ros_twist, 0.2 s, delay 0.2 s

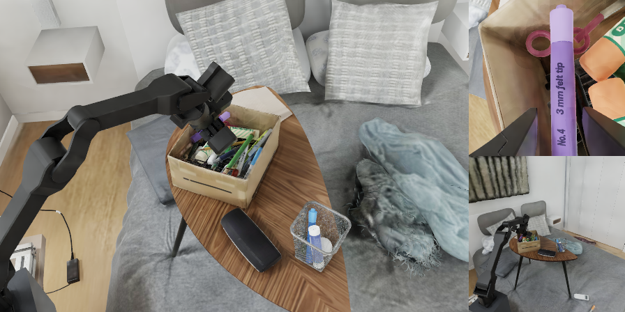R 563 163 110, 39 48 -78, 25 -88 -41, 26. Camera 243 -529 799, 34 59 -73, 86 -51 -1

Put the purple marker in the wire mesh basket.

twist: {linear: {x: -0.005, y: 0.002, z: -0.018}, angular: {x: 0.00, y: 0.00, z: 0.00}}
gripper: {position: 0.027}
